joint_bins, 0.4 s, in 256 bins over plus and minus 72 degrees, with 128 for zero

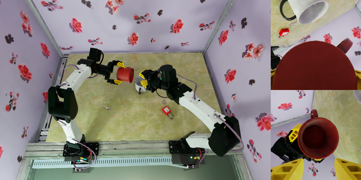R joints 32 74 57 -9 -20 93, 321 -52 250, 56 72 -41, -42 -18 -89, 39. L joints -15 106 89 -42 59 -91, 380 64 210, 5 -89 -45, 85 -20 48, 79. Camera -162 -8 947, 51 -1 -86, -2 -100 0

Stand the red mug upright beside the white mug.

128 128 128 129 127 128 109 128 127 127 130 128 127 164
